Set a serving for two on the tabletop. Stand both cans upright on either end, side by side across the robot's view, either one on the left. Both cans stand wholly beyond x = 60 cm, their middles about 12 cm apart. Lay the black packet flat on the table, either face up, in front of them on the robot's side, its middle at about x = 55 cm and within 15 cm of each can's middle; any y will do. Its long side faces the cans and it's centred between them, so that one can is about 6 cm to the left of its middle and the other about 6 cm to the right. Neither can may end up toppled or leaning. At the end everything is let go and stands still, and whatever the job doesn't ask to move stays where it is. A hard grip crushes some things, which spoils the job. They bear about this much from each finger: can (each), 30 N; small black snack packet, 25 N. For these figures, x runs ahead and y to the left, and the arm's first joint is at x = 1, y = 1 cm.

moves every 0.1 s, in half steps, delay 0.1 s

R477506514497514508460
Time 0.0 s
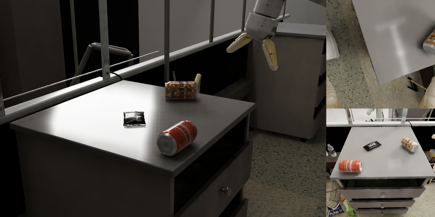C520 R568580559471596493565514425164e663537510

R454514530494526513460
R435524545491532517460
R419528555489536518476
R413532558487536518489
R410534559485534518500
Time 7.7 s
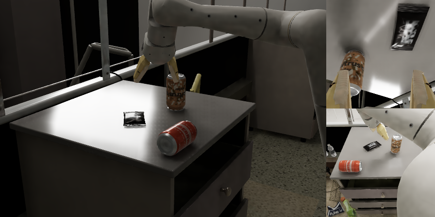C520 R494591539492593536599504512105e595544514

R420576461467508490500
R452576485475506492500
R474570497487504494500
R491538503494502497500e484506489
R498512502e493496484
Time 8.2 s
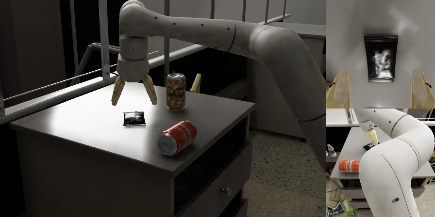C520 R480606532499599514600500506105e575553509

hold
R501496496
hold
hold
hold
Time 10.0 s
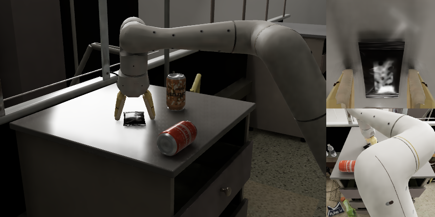C520 R480617533499599514600500507081e575552507

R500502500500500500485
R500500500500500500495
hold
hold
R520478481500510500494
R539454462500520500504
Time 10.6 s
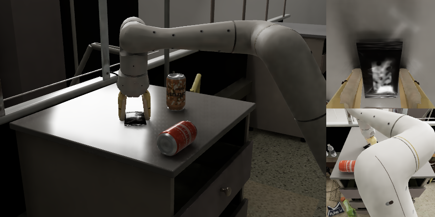C520 R481617532500599514600500505060e577551507

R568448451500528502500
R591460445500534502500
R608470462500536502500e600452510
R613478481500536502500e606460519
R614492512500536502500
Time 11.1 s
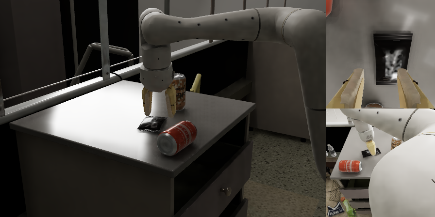C520 R502610522505599514596499473055e593541507

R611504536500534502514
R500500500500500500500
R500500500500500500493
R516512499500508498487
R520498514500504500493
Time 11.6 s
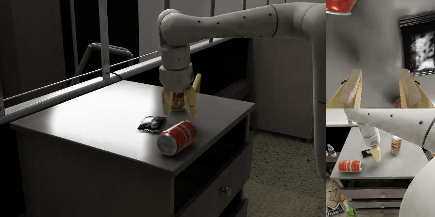C520 R515611525507599513591499458059e605538511

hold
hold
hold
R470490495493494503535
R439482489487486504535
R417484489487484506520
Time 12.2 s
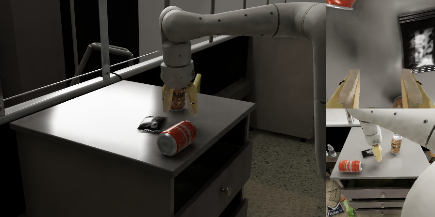C520 R512608525505599510592499462078e604539511

R409486488487484506500
R426498491489486504500
R446512496491490503500
R473510501496496501500
R493506505
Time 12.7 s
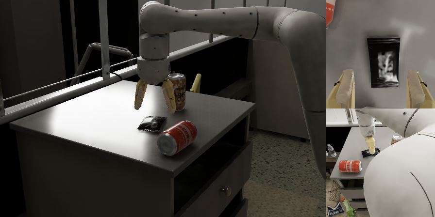C520 R495606521500600499597500474089e590543507

hold
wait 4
R498504500
R500508500
R500512500
R502512498
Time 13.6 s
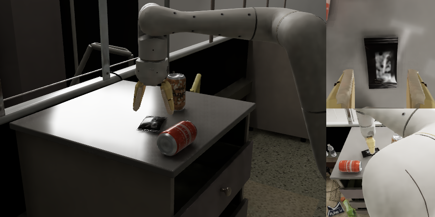C520 R494607522500600499597500474089e589543507

R502512498
R500510498
R500510500e498494487
R502510498e499494486
R501508494
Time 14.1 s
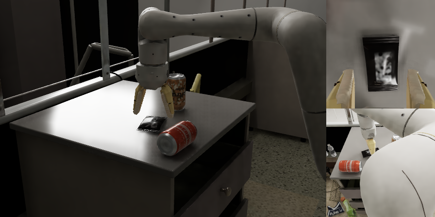C520 R494610523500600500596500474089e589543506

R501508494
R500510498
R500510498
R503510496
R503512496
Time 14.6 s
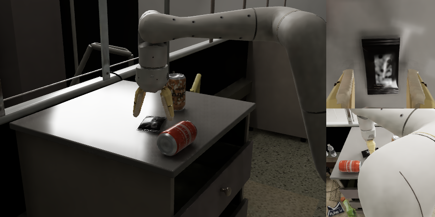C520 R494612522500600499597500474089e589542505

R500510498
R500510500e498496489
R502512498e498496487
R501510494
R501508496
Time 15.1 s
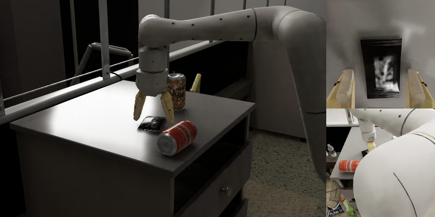C520 R494615522500600500596500474089e588542504

R500510498
R501510496
R503510496
R502510498
R502510498
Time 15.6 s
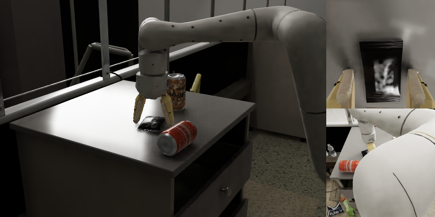C520 R494617522500600499597500474089e588542504

R500510498
R500510498
R500500500
hold
hold
hold
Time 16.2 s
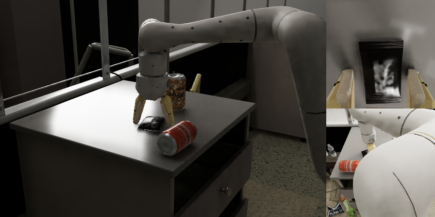C520 R494618522500600499597500474090e588542504

hold
R500500500500500500466
R500498500500500500466
R500496500500500502480
R500496500500500500495
hold
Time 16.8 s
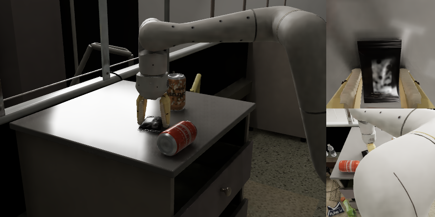C520 R494617522500600499597500474061e588542504

hold
R500500498500500502506
hold
hold
hold
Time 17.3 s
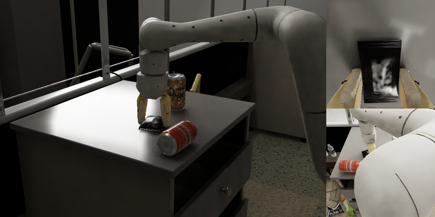C520 R494617522499600499596500474061e590542505

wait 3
R526484505500506500500
R553470511500512500500
R571470521500516500500
R577478524500518502500
R581488526500516502500
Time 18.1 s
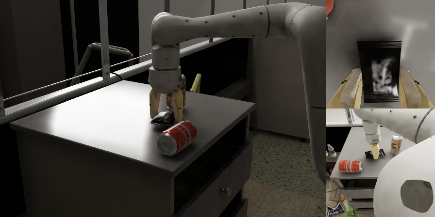C520 R503614525500600500594500466061e597539507

R582494531498516502500
R579504534498518500500
R575510538500518500500
R554516530500512502500
R534520524500508502500
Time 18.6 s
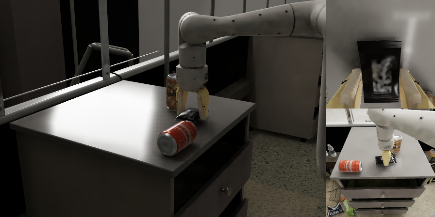C520 R524615533500600499587500451061e617537514

R518512513
R507502505
hold
hold
hold
R500500500500500500540
